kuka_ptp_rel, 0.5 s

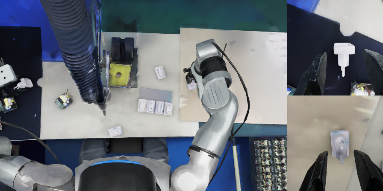R joints -86 -42 106 53 -82 -75 -21, 277 -237 42, -17 -3 -98, -17 98 0, 33. L joints -37 68 -30 61 -20 -21 -83, 266 323 51, 22 -50 -84, -91 -42 1, 43. Camera 142 -4 857, 10 -8 -99, -1 -100 8

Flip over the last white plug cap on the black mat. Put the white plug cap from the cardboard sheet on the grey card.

R: PTP_REL {A1 2.34, A2 0.49, A3 -0.53, A4 0.73, A5 0.95, A6 1.95, A7 1.74}
L: PTP_REL {A1 -1.51, A2 -2.83, A3 -0.74, A4 4.22, A5 1.56, A6 -2.30, A7 0.87}
L: GRIP(43.6)
